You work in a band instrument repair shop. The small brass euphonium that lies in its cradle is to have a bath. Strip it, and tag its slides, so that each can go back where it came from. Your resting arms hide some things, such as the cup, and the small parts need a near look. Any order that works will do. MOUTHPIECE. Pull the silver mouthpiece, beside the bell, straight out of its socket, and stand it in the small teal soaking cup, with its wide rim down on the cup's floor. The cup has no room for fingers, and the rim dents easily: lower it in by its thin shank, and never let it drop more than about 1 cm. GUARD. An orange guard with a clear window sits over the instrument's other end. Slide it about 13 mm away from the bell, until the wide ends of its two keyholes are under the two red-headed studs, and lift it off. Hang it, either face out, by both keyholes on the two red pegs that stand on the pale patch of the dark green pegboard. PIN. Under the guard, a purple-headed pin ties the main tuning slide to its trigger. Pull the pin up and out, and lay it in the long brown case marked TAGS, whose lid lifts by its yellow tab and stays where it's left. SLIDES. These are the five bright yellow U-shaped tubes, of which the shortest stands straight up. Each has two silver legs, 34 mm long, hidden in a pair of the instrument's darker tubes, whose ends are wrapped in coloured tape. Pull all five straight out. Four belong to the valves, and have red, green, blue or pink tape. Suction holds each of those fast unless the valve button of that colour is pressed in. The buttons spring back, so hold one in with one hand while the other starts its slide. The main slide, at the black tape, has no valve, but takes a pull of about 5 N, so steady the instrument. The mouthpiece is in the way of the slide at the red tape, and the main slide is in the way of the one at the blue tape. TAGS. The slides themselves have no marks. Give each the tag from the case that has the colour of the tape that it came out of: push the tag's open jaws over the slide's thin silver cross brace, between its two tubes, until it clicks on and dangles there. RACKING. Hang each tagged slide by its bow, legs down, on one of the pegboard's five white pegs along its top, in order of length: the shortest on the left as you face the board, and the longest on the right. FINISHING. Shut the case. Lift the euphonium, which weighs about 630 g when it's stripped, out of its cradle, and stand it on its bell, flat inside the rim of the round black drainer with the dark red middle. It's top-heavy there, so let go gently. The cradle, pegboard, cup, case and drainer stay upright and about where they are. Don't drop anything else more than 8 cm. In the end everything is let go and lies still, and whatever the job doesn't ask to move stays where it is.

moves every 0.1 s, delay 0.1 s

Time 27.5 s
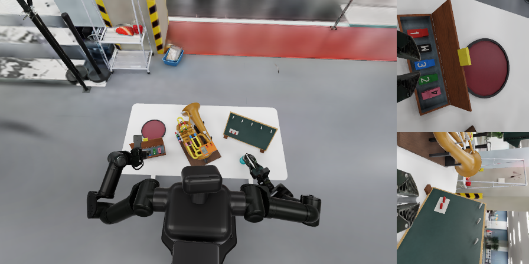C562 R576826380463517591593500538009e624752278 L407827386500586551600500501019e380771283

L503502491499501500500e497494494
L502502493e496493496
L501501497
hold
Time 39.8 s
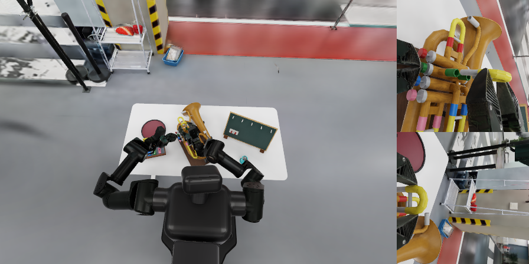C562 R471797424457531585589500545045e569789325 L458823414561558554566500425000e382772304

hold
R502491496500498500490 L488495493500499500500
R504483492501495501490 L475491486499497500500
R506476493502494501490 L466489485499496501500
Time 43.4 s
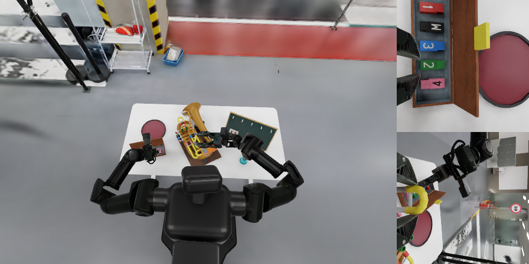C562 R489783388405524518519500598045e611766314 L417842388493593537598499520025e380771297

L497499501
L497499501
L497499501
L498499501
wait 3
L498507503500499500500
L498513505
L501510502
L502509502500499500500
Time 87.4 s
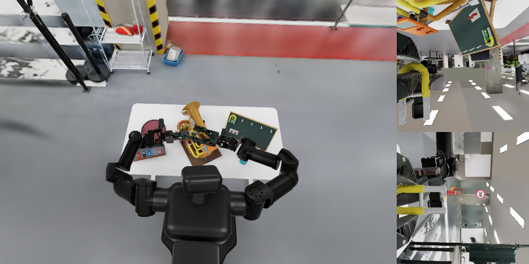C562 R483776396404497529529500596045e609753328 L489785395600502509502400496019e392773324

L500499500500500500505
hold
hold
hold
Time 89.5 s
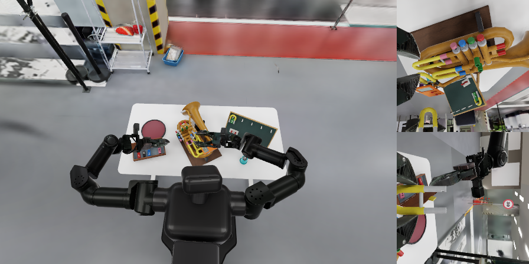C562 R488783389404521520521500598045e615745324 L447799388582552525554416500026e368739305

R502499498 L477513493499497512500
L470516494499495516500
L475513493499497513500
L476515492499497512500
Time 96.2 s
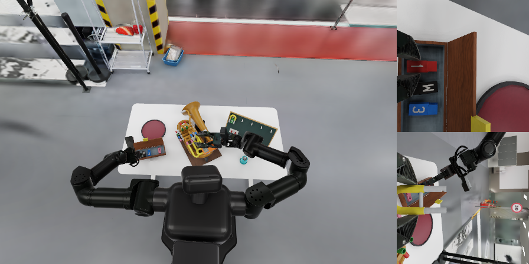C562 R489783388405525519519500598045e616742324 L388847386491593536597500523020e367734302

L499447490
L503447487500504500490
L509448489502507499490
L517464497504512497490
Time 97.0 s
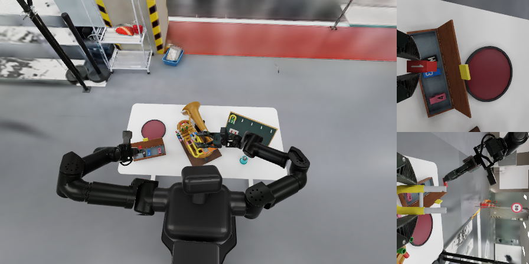C562 R489783388405525519519500598045e616742324 L400818383510589544600491495020e371697301

L526491505505517495490
L527492505505517495490
L527492506506517495490
L528491506506517495490
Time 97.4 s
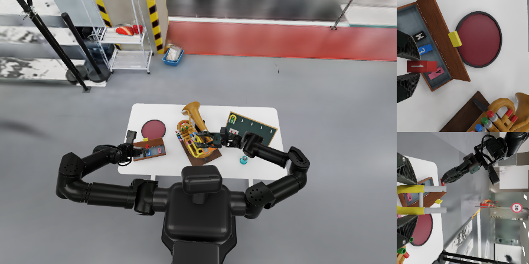C562 R489783388405525519519500598045e616742324 L411815385528585545594485469020e371698300

L527491506506517495490
L528491507506517495490
L528492506506517495490
L528492506506518494490
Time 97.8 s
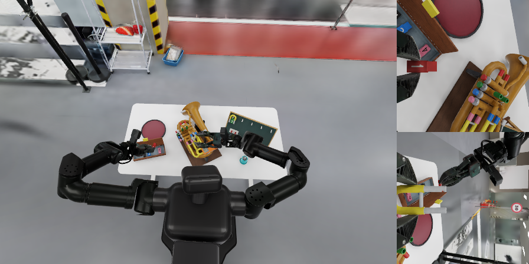C562 R489783388405525519519500598045e616742324 L423811386546578542581482444020e370701300

L527492506506517494490
L527491506506517495490
L528491506506517495490
L528492506506517494490
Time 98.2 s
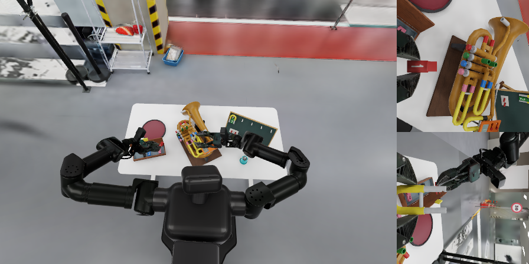C562 R489783388405525519519500598045e616742324 L435807387562571533562482424020e368709302

L528493505505517494490
L527492506505517494490
L528490507506517494490
L528489509507516494490
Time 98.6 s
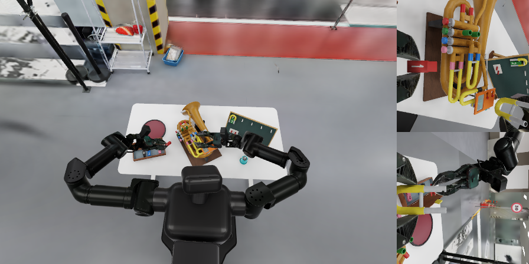C562 R489783388405525519519500598045e616742324 L446805387574564518537483409020e367728304

L531484512508515492490
L530485510507516493490
L529488507506517494490
L529488508507517494490
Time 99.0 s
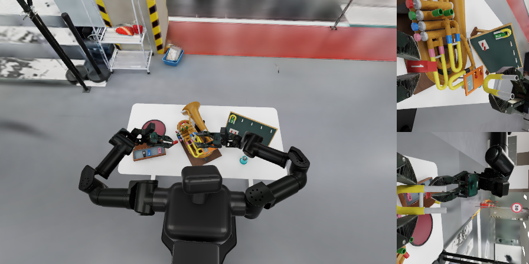C562 R489783388405525519519500598045e616742324 L458801389583556504512489401020e373754308

L529489508507517494490
L531487505505516495490
L532484504505514496490
L525486504504510496490e519514520
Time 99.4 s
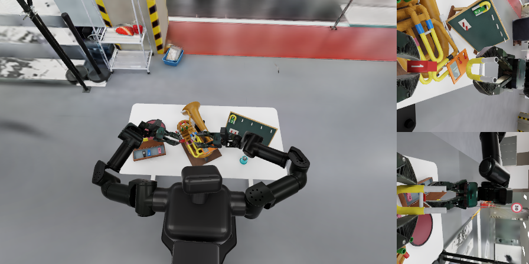C562 R489783388405525519519500598045e616742324 L470797390586550487488496401020e381763319

L530479500502505498490e514509515
L540468496
L528475496
L510491497
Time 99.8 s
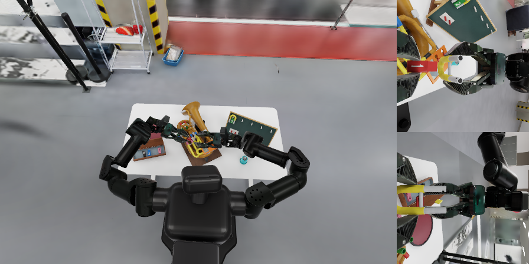C562 R489783388405525519519500598045e616742324 L482788390586549483481499402020e387766325

hold
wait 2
L502499499
L503498497
L506495497
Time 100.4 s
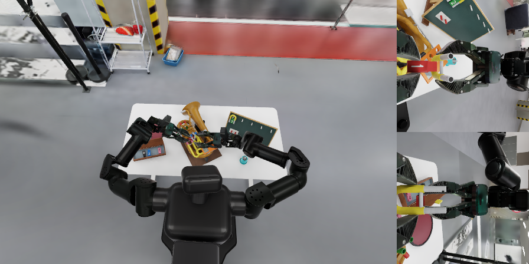C562 R489783388405525519519500598045e616742324 L484786389586549483481499402020e387766326

L508494498
L509492499
L510492498
L508493498
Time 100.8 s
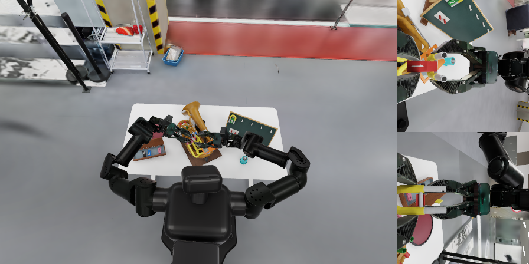C562 R490783388405525519519500598045e616742324 L486785389586549483482499402020e388766327

L503498499
L502499499
L501499499
hold
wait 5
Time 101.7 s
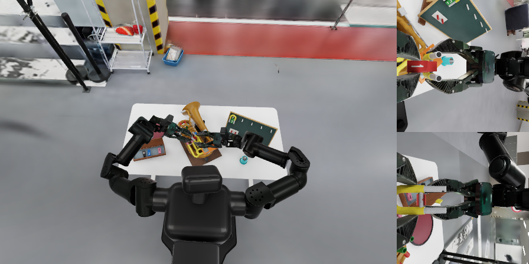C562 R490783388405525519519500598045e616742324 L487784389586549483481499402020e388766328

L501499499500500499514
L501499499500500499514
L500500500500500500511
R502501501 L499501501500500501505
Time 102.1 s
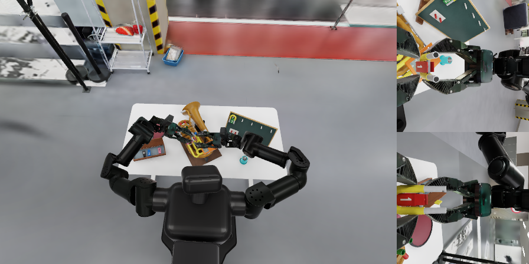C562 R489783388405525518519500598045e616742324 L488783388586548483481499402030e388766327

R502501501
R502501501
hold
L485503503
L472506505
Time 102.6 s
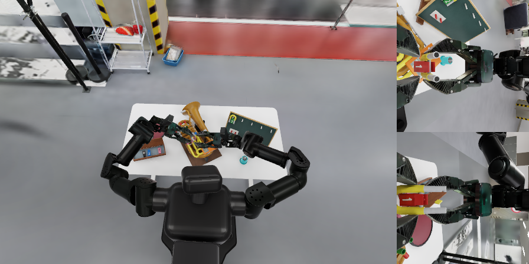C562 R489783388405525518519500598045e616742324 L487783388586548482480499402032e388766327

L477512501500493503500
L489516493499487505500
R508502503504498493490 L500517484499486507508
R516503506508496486490 L505519483499485508508
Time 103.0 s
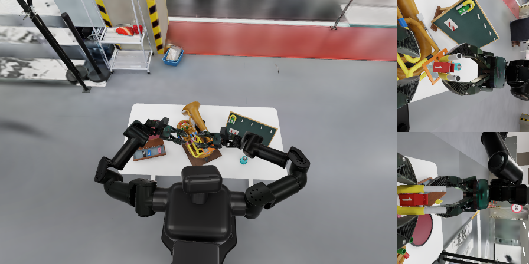C562 R490784388405527518518499598045e616741324 L480788388585552494493498400033e382764320

R519499510510496484490 L507518481499485507511
R518498509510495484490 L507518481498485507508
R518499508510495484490 L507518481498485507509
R518498509510496485490 L508516481499485507506
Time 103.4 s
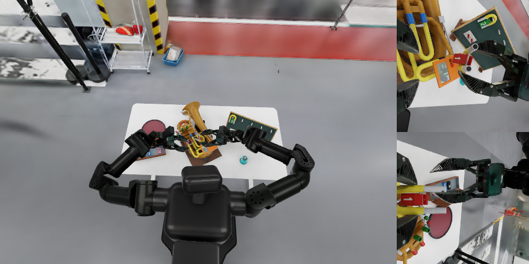C562 R498786390413547516510484598045e617735324 L482797383578562513518497402044e379764313

R518499508510496485490 L509516481499485507509
R518500508510495484490 L510515482499485507507e527537498
R516500507509495485490 L517519491499490504506
R513499506508496487490 L524521500500495501500
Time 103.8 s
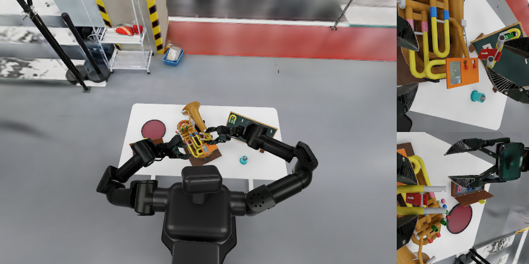C562 R506787394425563518498470595045e617730324 L484805377565570529541500409053e386774311

R510500504506497490490 L521523503500496501500
R513501505507497488490e498496503 L512512500e504502506
R517503506508496485490e497495504 L504503499e494492506
R515499506509495485490 L498500502
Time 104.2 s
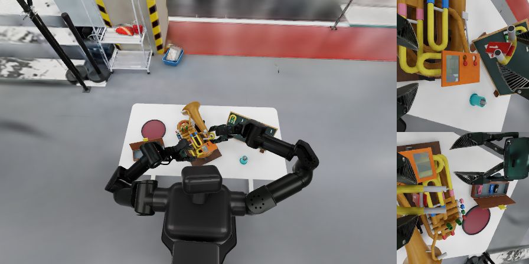C562 R513789396437575522487463592045e617726325 L491811377563571532545500411055e392780312

R517500507510495484490
R517501507510495483490
R517502506509495483490 Le493491505
R517502506509495484490 Le492489506
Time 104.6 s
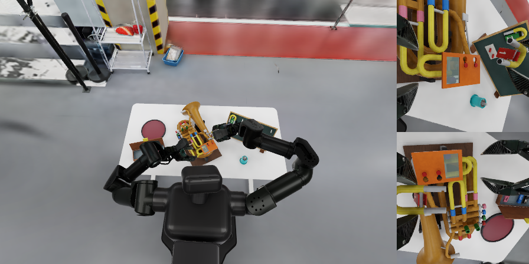C562 R521790399456585529471456585045e615722327 L491811377563571532545500411055e391778313

R518502506509495484490 L498500502
R518503506509495484490
R518502507509495484490
R518503506508496483490 Le492489505
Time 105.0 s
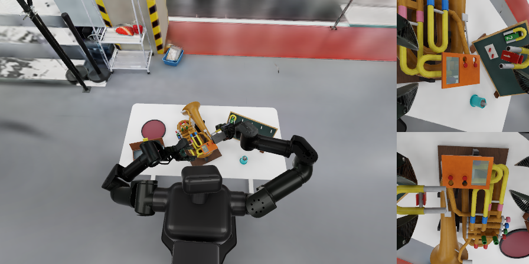C562 R529791402475589537454455576045e614718329 L491811377563571532545500411055e389776314

R518503506509496483490e494495506 Le491488505
R517503506509495484490e495497505
R518504505508495484490
R519503506509495483490
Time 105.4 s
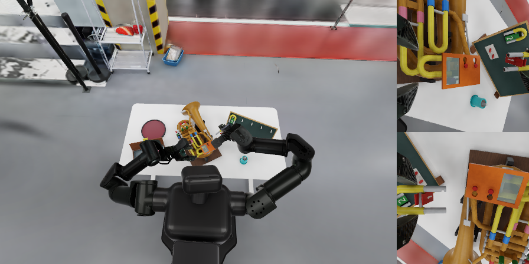C562 R538792405494588548438459567045e611716332 L491811377563571532545500411055e387774315

R518503506509495484490
R519504505508496484490 Le494490504
R520504506508496483490 Le494490504
R519504506509495483490
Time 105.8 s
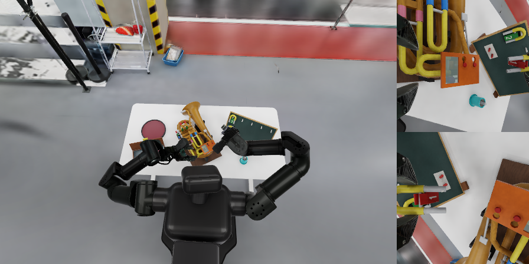C562 R546793408511580559425468558045e607712335 L491811377563571532545500411055e386772315

R519504506509495483490
R520504505508496483490
R520504506508496483490
R521503507509496483490e483498512
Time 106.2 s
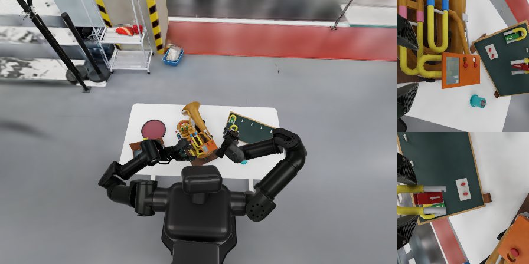C562 R553794411525567570415481549045e601708340 L491811377563571532545500411055e386771316

R521503507509496483490e483500513 Le496493503
R523512512507496484490 Le496493503
R522517517506497486490
R517513512504499491490
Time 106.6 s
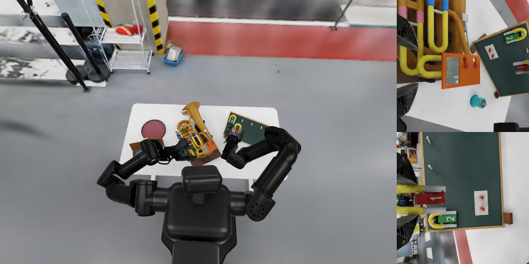C562 R562796415534551579409496542045e595708345 L491811377563571532545500411055e385770316

R509513511502499496490
R506512513
R506512512e505513500
R504509510e506511499
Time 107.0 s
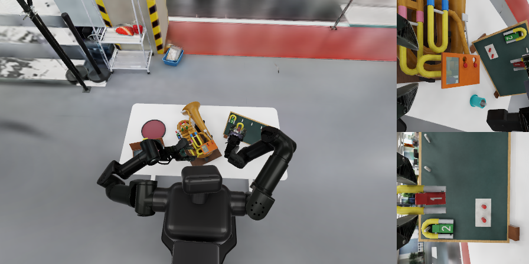C562 R566801420536547581409500541045e592712348 L491811377563571532545500411055e385770316

R503507509
R502505507
R502505505
R501505505
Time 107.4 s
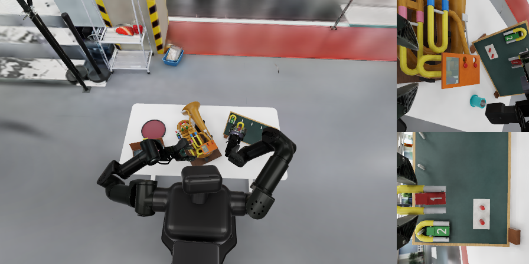C562 R568804423536547581409500541045e593716348 L491811377563571532545500411055e384769316

R501505506 Le498495503
R501504506 Le498495503
R500502504
hold
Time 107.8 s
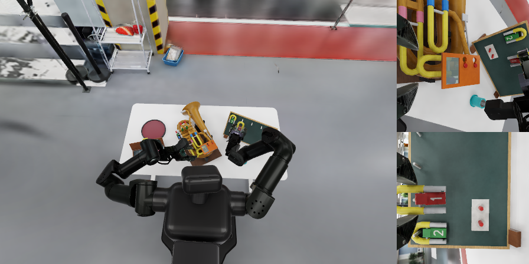C562 R569806425536547580409500541045e593717348 L491811377563571532545500411055e384768317

hold
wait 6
R504505507500503500490
R507509513500505500490
R504506510500503500490
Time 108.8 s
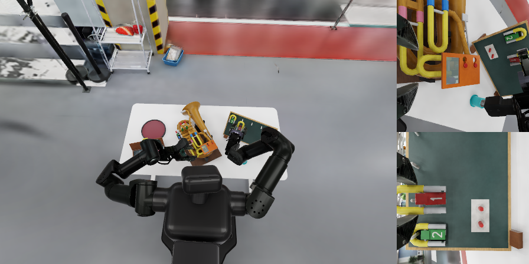C562 R570808427539547579410500544045e593719348 L491811377563571532545500411055e384768317

R503505508
R504505510
R504504507
R504503506
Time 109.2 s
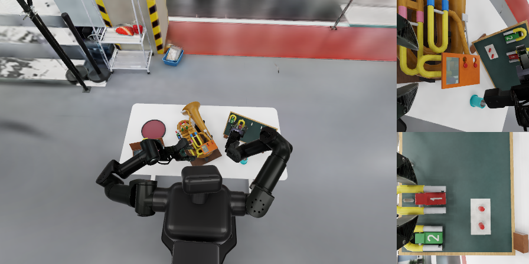C562 R571810431540547579411500545045e592721349 L491811377563571532545500411055e384768317

R504504506
R504503506
R503502505
R503504503
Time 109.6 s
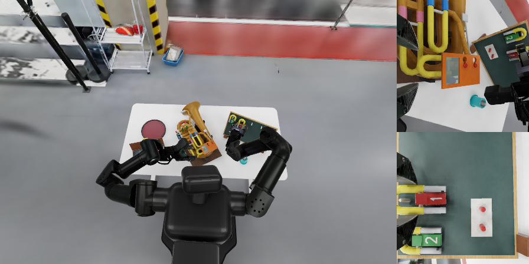C562 R572811434540547579411500545045e592722349 L491811377563571532545500411055e384768317

R502506502
R502506501
R501503501
hold
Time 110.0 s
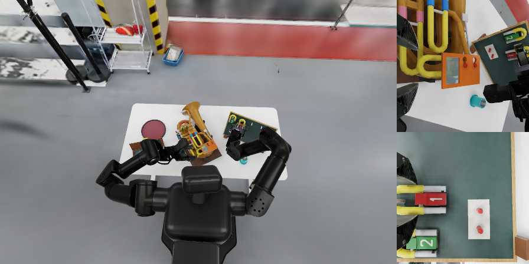C562 R573813434540547579411500545045e591724350 L491811377563571532545500411055e384768317

hold
hold
R500499500500501500514
R500500500500501500511
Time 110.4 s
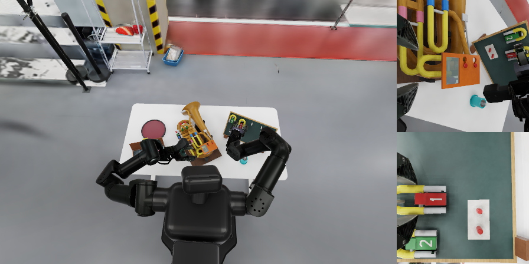C562 R573813434540547579411500545046e591724350 L491811377563571532545500411055e384768317

R500500500500500500508
hold
hold
hold
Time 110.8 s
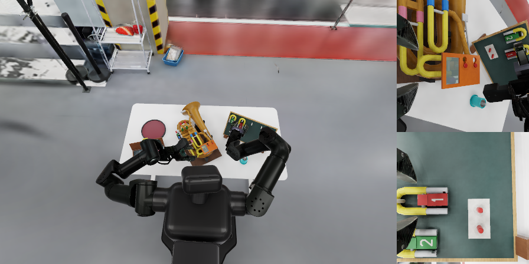C562 R573813435540547579411500545055e591723350 L491811377563571532545500411055e384768317

hold
R494495487
R488489475
R484477471
R485466472
R484455475500500502500
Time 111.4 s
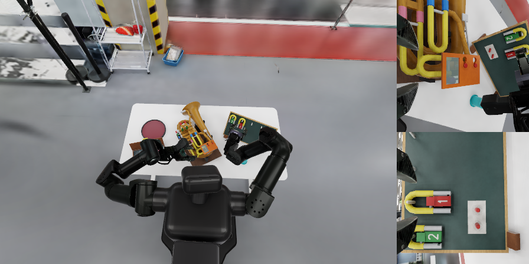C562 R569807425541547578411501546055e592718349 L491811377563571532545500411055e384768317

R485450476498501503500
R483463481494503507500
R480478486490505511500
R480488489488505513506
